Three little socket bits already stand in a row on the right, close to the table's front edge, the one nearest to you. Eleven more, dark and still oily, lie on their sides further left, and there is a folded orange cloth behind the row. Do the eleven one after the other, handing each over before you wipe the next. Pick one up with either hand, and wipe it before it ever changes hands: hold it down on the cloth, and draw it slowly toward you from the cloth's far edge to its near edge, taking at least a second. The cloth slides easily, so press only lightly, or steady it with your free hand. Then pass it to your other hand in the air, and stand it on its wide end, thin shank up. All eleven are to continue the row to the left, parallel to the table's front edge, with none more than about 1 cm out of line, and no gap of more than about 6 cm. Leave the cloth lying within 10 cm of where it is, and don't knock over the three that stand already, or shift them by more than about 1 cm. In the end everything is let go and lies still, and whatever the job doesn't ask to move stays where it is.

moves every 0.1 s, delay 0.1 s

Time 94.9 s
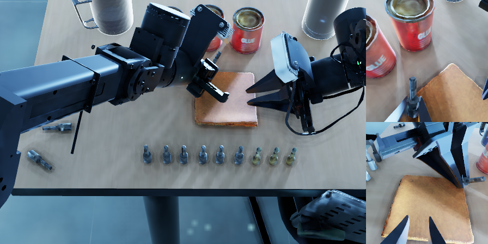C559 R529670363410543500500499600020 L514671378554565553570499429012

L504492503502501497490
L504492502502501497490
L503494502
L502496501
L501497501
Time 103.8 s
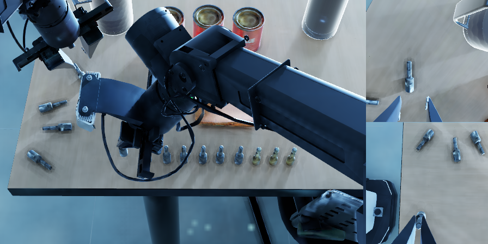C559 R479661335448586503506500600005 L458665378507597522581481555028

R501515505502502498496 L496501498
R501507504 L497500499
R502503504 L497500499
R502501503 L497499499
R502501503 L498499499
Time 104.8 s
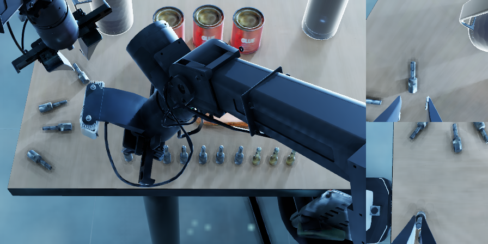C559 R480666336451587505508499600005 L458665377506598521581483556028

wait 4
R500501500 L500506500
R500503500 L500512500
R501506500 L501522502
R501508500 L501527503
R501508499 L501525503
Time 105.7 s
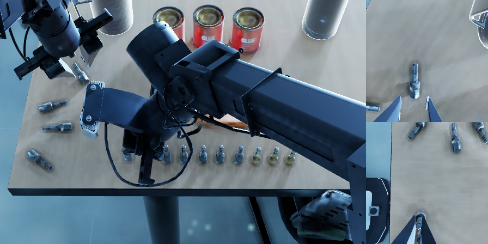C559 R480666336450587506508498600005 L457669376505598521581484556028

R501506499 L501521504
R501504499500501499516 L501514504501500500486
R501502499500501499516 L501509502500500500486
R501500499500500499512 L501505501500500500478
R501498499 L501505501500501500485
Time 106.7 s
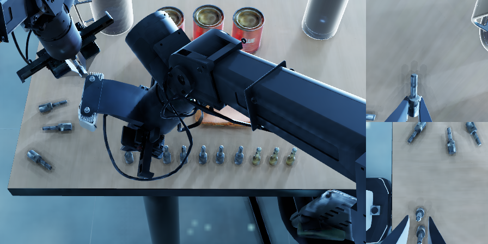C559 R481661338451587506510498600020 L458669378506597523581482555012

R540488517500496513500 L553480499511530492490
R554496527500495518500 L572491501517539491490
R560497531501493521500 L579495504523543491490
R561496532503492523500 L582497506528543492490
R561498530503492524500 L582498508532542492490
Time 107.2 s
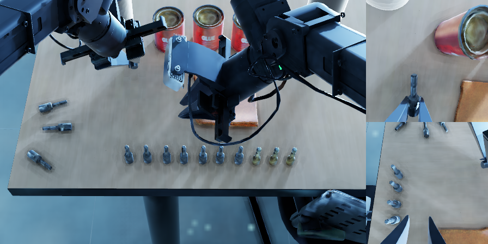C559 R502658348435576505508501600020 L481664377527591532594468512012

R554510525502492521500 L573502509531536494490
R548515520501493520500 L566506508530531495490
R531522511501494514500 L544510505521521497490
R517524504500495510500 L527508505514513498490
R503518499501496506500 L512501505508506498490
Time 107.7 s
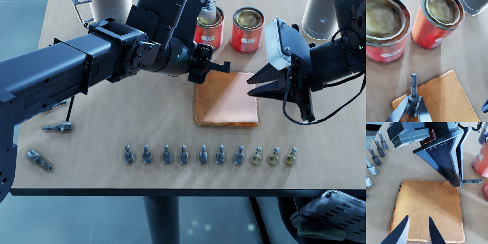C559 R529666363415552502502500600020 L513669379555571544581470449012

R499513497500498505500 L507500503504503498490
R497505497500499504500 L504499501502502499490
R497501497499499503500 L504499501
R498498497 L504499501
R498498497 L503499501
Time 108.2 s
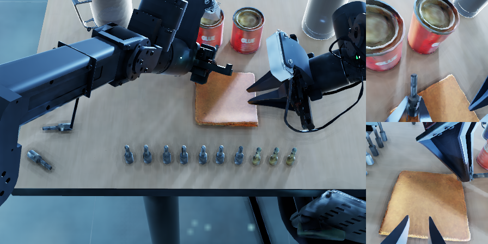C559 R530671364413550501500498600020 L514669380556569546579472446012

R498498496 L503499501
R498498496 L503498500
R498499497 L502499500
R499500498
hold
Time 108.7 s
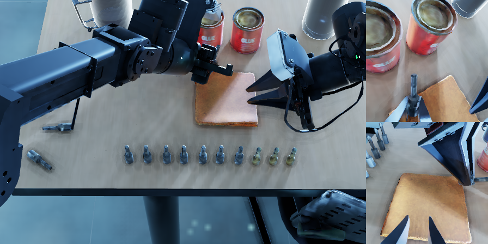C559 R529670363413548500499499600020 L515669380557568546579471445012

hold
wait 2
R500503500 L500503500
R501507500 L500505500
R501512501 L500509500
R501515501 L500513500
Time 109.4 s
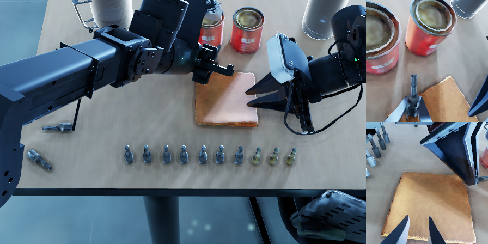C559 R529671363412548499499500600020 L515669380557568546578471445012

R501513502 L500513499
R502509502 L500511499
R503509501501501497500 L499507496
R503509501501501496500 L499507493
R504509501501501495500 L498507487497500502490
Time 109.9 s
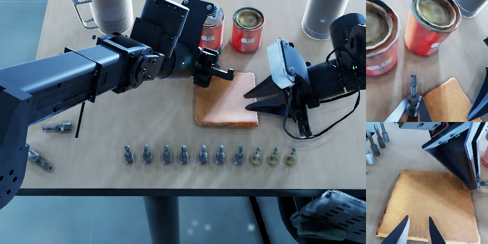C559 R529674363410544499499499600020 L516672381558566547578471444012

R505509501500501494500 L497507482496500502490
R504509501500501494500 L497507478495500503490
R504509501500501494500 L497507478495500503490
R504508502500501494500 L496507477496499503490
R504508501500501494500 L496507477496499503490
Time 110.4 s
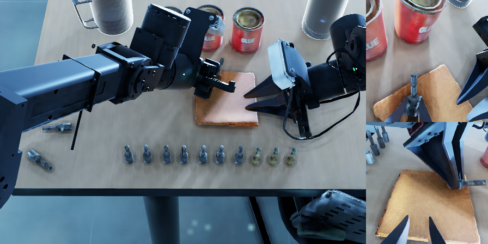C559 R529674363410544500499498600020 L516672374559567545577471443012

R504508501500500495500 L496507478496499503490
R503507501500500496500 L496507478496499503490
R503507501500500497500 L495507478496499503490
R503507501 L496507477496499503490
R503507500 L496507478496499503490
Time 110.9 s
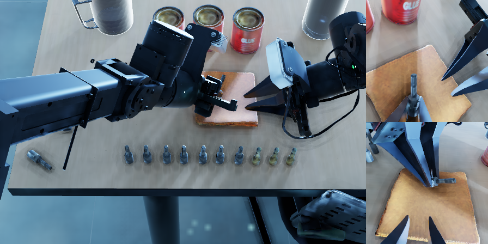C559 R529674363411546500498498600020 L517672365558569544577471443012

R503506500 L496506478496499503490
R503506500 L495506479496499503490
R503506500 L495506480497499503490
R503507500 L495506485497499503490
R503507500 L495505489497498503490
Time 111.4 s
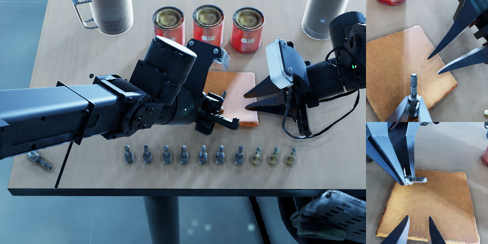C559 R529674363411546500498498600020 L517672357558570542577471443012

R503502500 L495496493499500502490
R503498500 L495487495500502502490
R502481499499501498500 L497474498510514499490
R501465497498501499500 L501465500520525497490
R496448492495502504500 L502468502531532495490
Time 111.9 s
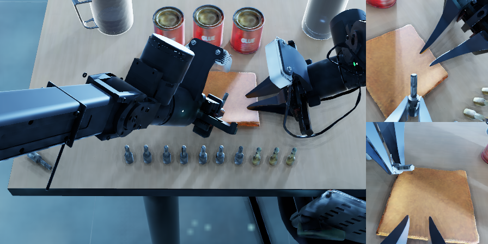C559 R530674363415552500499499600020 L517667355562568539570474433012

R488433489494503511500 L503475502538535495490
R484437486493503513500 L504482501533528495490
R482447484491503515500 L504484501527520495490
R482459485492502515500 L502491500515510497490
R484463489495501514500 L501497499506505499490
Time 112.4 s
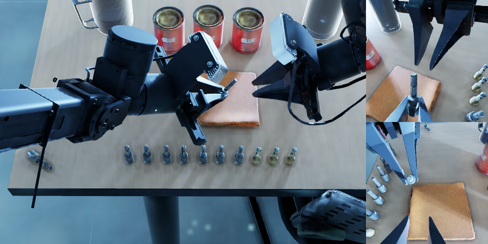C559 R530659359416554501506508599020 L518657356582546535537506407012

R487468494498499513500
R489472496500498513500 L499502498
R490474497501498512500 L499501499
R490475497501498512500 L499501499
R490474497501498512500 L499502499
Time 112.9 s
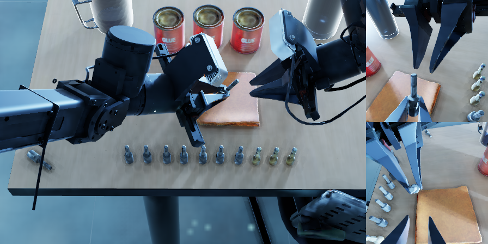C559 R529656357415553501510513599020 L518656356584543534533511406012

R490474497501497512500 L499502499
R491478497501497511500
R493484497500498509500
R495490498500499506500
R497493499500499504500
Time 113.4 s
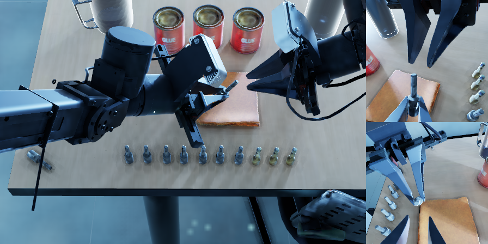C559 R527651357411545500507514599020 L518657356584543534532510406012

R498497499
hold
hold
hold
hold
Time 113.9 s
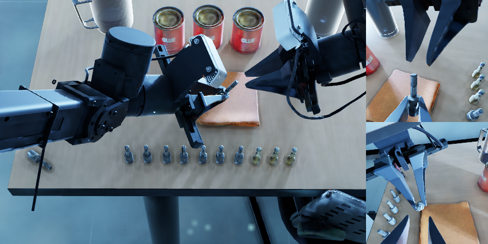C559 R526650357410543500506514599020 L518657356584543534532510406012

R497502500501500499500
R494504500
R488506500502500496500
R485507500503500494500
R487506501503500494500
R492506502502501495500
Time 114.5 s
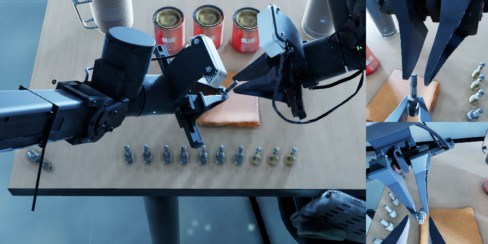C559 R521652355411546499505511599020 L518657356584543534532510406012

R497504502501502496481
R501502503501502497481
R502500503501501498492
R502501502
R502501502
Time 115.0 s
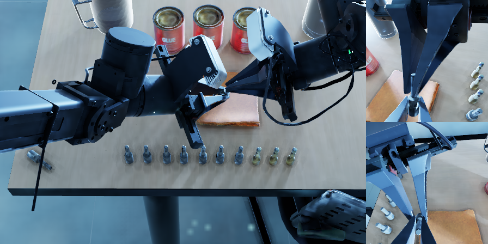C559 R519653356412548500505510599005 L518657355584543533532510406012

R502501502
R502501502 L500500501500499501517
R501501501 L500500501500499501517
L494498499500499501514
L489494496
L478492493490496500500
L471492492481492499500
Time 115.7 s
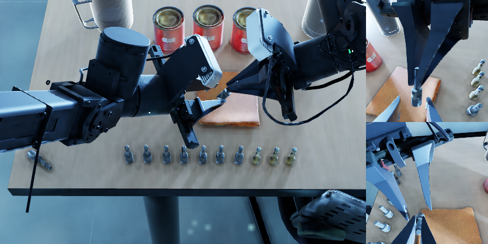C559 R519653356413549500506510599005 L515656355583544535534510407028

L466497492468484499500
L464502492458478499500
L461506493452470500500
L458505495450465501500
R498499499 L457506495451461502500
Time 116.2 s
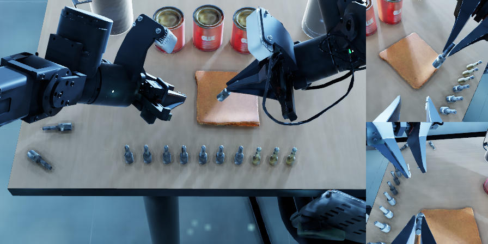C559 R519653356413549500506510599005 L498655354572562532562464430028

R496499498500500499496 L457506494453458503500
R480500492501500494496 L457506493456455504500
R466501487502500489496 L457506493459453505500
R447502480503501483496 L456507494462450507500
R440503477503502479496 L455509493464448508500
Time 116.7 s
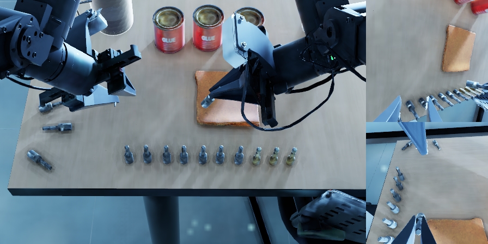C559 R510653352418557500506507600005 L478656354548585524584448516028

R434504475502503477496 L455509493467446509500
R435504476502503476496 L455509493470444511500
R445509480502504478496 L456513493475444512500
R455519481501504479496 L456517492478444513500
R473528489500504485496 L460519494483450513500
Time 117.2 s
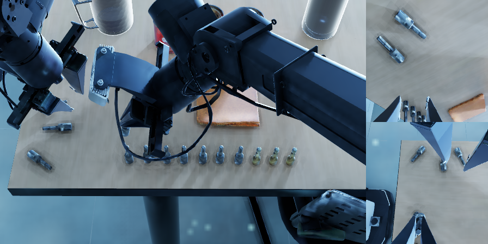C559 R480652339438578504505500600005 L460658353520597513548479585028

R487531496500504490496 L465518494487455513500
R498529503500503495496 L477513495492470509500
R500525505501502498496 L486509495495482506500
R500517505 L494505496497492503500
R500510504 L496503495497497502500
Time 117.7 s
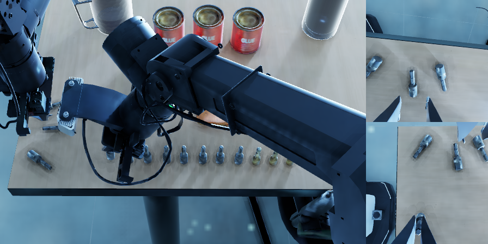C559 R473664335449586504508500600005 L447665352500600504493497600028

R500505504 L497502495497499502500
R501505503 L497502495497499502500
R501504503 L498502496498499502500
R501504503 L498502496
R501504503 L498501496
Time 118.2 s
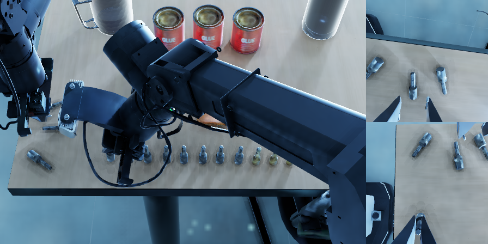C559 R473665336449586505508500600005 L446665352499600503491497600028

R500503503 L499501497
R500502502 L500501498
hold
hold
hold
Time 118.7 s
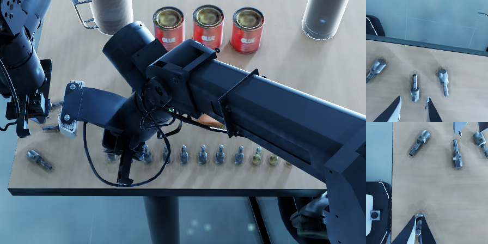C559 R473666336450587505509499600005 L446665351498600502490498600028

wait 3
R500502500
R500504500
R500506500
R500508500500500501496
R501508500
R500506500
R499503500500500501516
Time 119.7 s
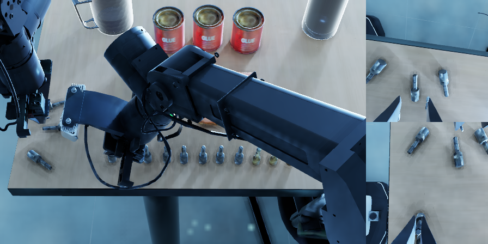C559 R473668337450586506509498600005 L446665351498600501490498600028

R499502499500500501516
R500499498500500501512
R500497498
R500485498
R500474499
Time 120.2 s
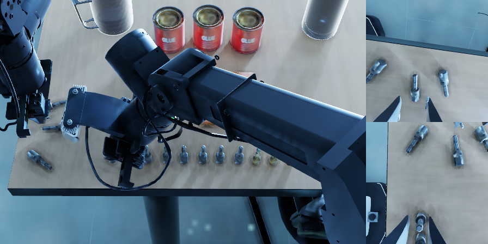C559 R473669337449586506509498600020 L446665351498600501490498600028

R505468501500499502500 L506501500
R510468502 L512502500
R528479509499497507500 L517510500
R542488515499496511500 L517516501500500499500
R556495525501495515500 L510522503
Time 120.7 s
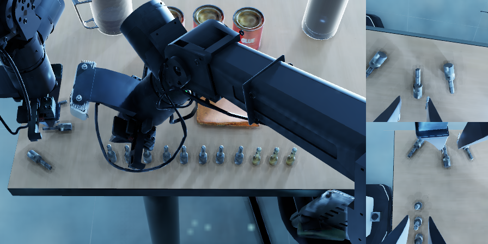C559 R479658340445583505509500600020 L450668350498600500491500600028

R561496528502494518500 L505525503
R563494528503493520500 L501520503
R565494528503493521500 L501514503
R561499525503492520500 L501506504501500499486
R559508522501492519500 L501504503501500499486
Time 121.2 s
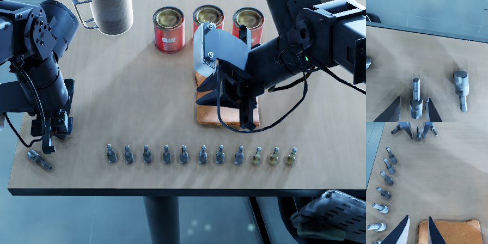C559 R508657354426567505506500600020 L452676350498600500491500600028

R547517515501494516500 L501503501500500499478
R535522509501495514500 L501503499499500499484
R515523502501496509500 L501494498499500499490
R504521498500497506500 L501484498499500499490
R497511497500497504500 L505470500501505498490
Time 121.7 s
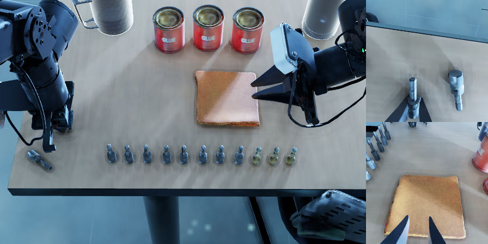C559 R531667364414551502502500600020 L452676351498600501491498600012

R496505497500498503500 L510459504503510497490
R497499497 L522464510508523494490
R497497497 L533477513511535493490
R497498496 L544488518516547492490
R497498496 L550490524522554492490
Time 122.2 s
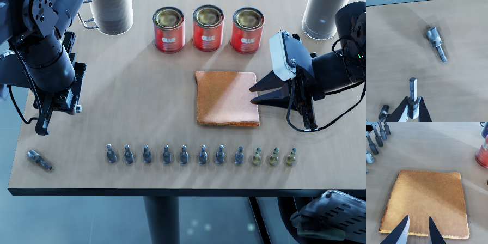C559 R531671364413550501500499600020 L460665354505600507521492597012

R497497496 L552492526526557494490
R498497497 L553493526528557497490
R499498498 L553493527532555500490
L553494527534554502490
L553492528537552504490
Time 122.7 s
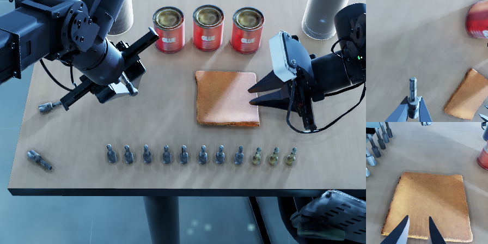C559 R530671363412548500500499600020 L483664364528591530583462540012

L554492528539551506490
L554494527541548508490
L553497527543546509490
L546498525540538509490
L540500522536532508490
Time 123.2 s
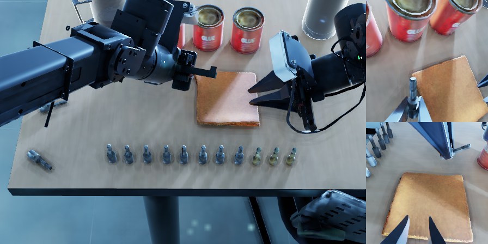C559 R530671363412548500499500600020 L506668374547574547585476453012

L527497517525520505490
L517494513517512502490
L510488509510506499490
L507487507507503498490
L505487505505501497490
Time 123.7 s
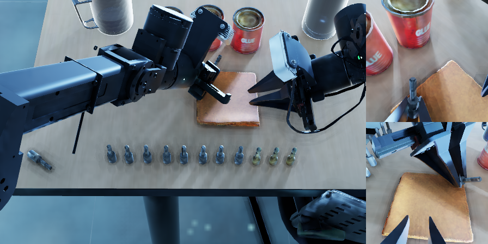C559 R530671363412548500499500600020 L515672378554567552571497430012

L505488505504501497490
L504488505504501498490
L504488505504501498490
L504490504503501498490
L502492503
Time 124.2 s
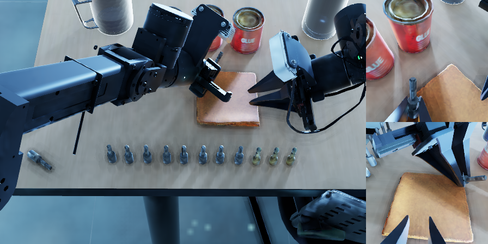C559 R530671363412548500499500600020 L515670379555565553571498429012

L502495501
L501497500
L501497500
L500498500
L500498500
hold
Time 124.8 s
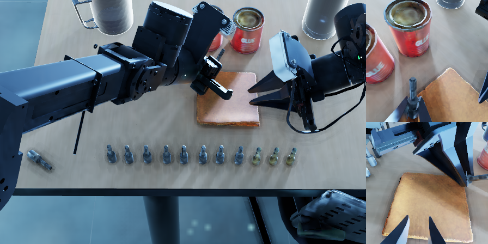C559 R530670363412548500499500600020 L516669379556564553570498429012

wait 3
R500504500 L500502501
R500507500 L501505501
R500513501 L501509501
R500518501 L501515501
R500518500 L501517500
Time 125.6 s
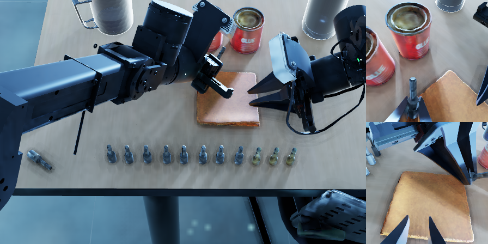C559 R530671363412548500499499600020 L516668379556563554570499429012

R500514500 L500517499
R501509501 L500512497
R501509500 L500510495498501501490
R501509500 L499509490496502501490
R501509500 L499508486494503501490
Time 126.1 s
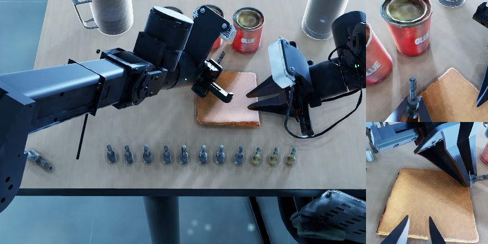C559 R530674363412547500499498600020 L517672379557563554570498428012

R501509500 L499507481493503501490
R501508500 L499507478492504502490
R502508500 L499507477492504502490
R502508499499500497500 L499507477492504501490
R503508499499501497500 L499507477492504501490
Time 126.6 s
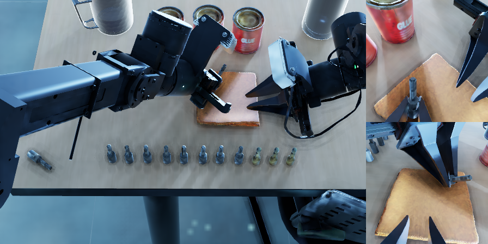C559 R529674363411546500499498600020 L517672372559567545566493425012

R503507499499501497500 L499507477492505501490
R503507500499501496500 L499507477492505501490
R503507500499500496500 L499506477492505501490
R503507499499500496500 L499506477492505501490
R502506499500500497500 L499506476492505501490
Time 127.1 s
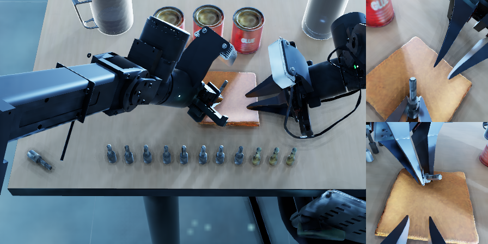C559 R529674363411546500499498600020 L517672363562570535561485422012

R502506500500501497500 L499506478492504501490
R502506500500501497500 L500506480493504501490
R503506500499500497500 L499505484494503501490
R503506500499500497500 L499504487495502501490
R502502499 L499495492498502501490
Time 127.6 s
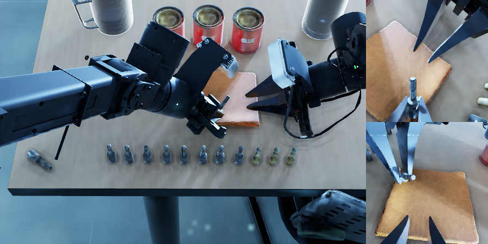C559 R529674363411546500499498600020 L517672356564573526557479420012

R502497499 L499486494500503500490
R502481498 L501475497508507498490
R501465497498501499500 L502469500515511497490
R496448492495503503500 L503474502522514496490
R489432491495504510500 L504482502526516495490
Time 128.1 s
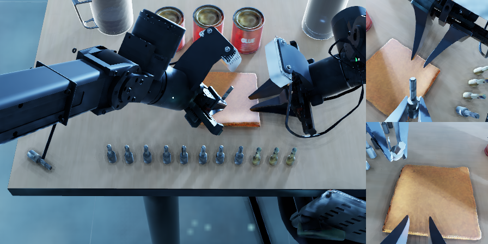C559 R531672361416554499500502600020 L518662355569567528548488413012

R486436490495504512500 L503490502522513496490
R484448487493503514500 L502492503517509497490
R485459488494502514500 L502495502509505499490
R487463492496501513500 L501499500503502500490
R490468497500500512500 L500502499
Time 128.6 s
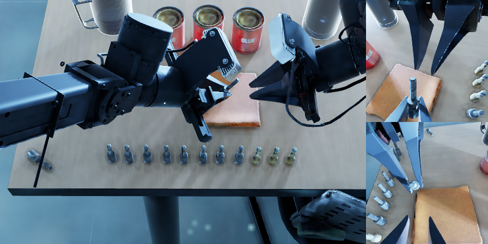C559 R529657357415552500508513599020 L519657356576555534534510406012

R491472498501499511500 L500502499
R492474499502499511500 L500502499
R492475499502498511500 L500502499
R492474499503498511500 L500502499
R492474499503498511500 L500502500
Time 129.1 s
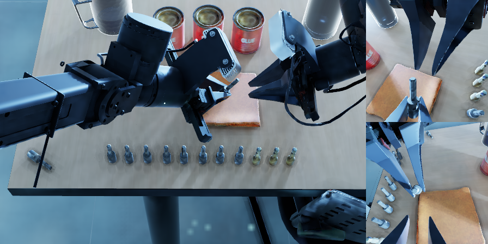C559 R528656357414551500509515598020 L519657356576555534534511406012

R494479500502498509500 L500502499
R495486500502499507500 L500502499
R497492499500499505500
R499495499
R499497499
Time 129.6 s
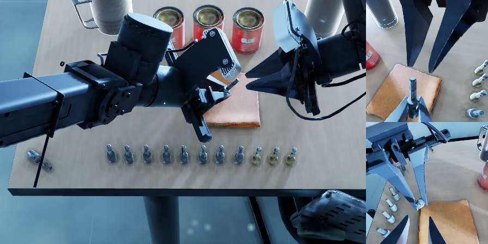C559 R526650357410544500507514599020 L519657356576555534534510406012

hold
hold
hold
R497502500
R494503500
R489505500
